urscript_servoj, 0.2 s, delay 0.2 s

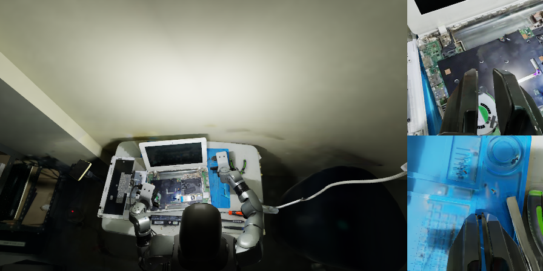R joints -63 -19 37 33 68 47 -30, 382 -66 28, 56 9 -82, 17 -98 1, 2. L joints 2 22 29 -40 5 63 -53, 235 237 87, 72 -24 -65, -31 -95 1, 12. Camera 13 -5 1187, 42 3 -91, 4 -100 -1
servoj([-1.1031, -0.3375, 0.6524, 0.5736, 1.1902, 0.8188, -0.5202]) # right
rq_move(248) # right
servoj([0.0316, 0.3902, 0.5063, -0.7033, 0.0917, 1.1047, -0.9226]) # left
rq_move(218) # left

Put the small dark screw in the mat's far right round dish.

servoj([-1.1105, -0.2865, 0.7037, 0.7805, 1.0097, 0.4738, -0.3331]) # right
rq_move(255) # right
rq_move(219) # left
